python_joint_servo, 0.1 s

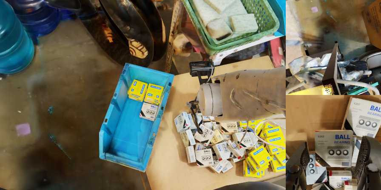R joints 26 -82 -81 -88 92 16 1, 460 -244 42, 27 -8 -96, -18 -98 3, 62. L joints 117 15 -147 -106 -14 11 -72, 461 341 474, 54 -14 -83, -29 -96 -3, 121. Camera 186 27 1016, 34 -9 -94, -26 -96 0
right.servo_j([0.452, -1.438, -1.410, -1.543, 1.606, 0.273, 0.022])
right.gripper.move(0.062)
left.servo_j([2.036, 0.255, -2.569, -1.854, -0.249, 0.199, -1.250])
left.gripper.move(0.121)

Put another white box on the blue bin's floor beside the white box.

right.servo_j([0.438, -1.440, -1.410, -1.533, 1.605, 0.271, 0.020])
right.gripper.move(0.022)
